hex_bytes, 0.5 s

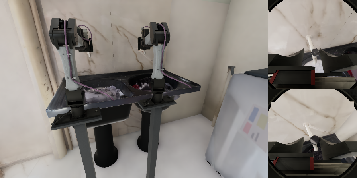R 87 96 1201, -4 8 100, 100 0 4, 62. L -377 99 1033, -10 7 99, 99 -2 10, 62. Camera 384, 0 40 92, 100 0 0

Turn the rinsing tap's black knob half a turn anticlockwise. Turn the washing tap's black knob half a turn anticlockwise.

7D77F77FC51E8058114807D47F47FE51C8077FE48E
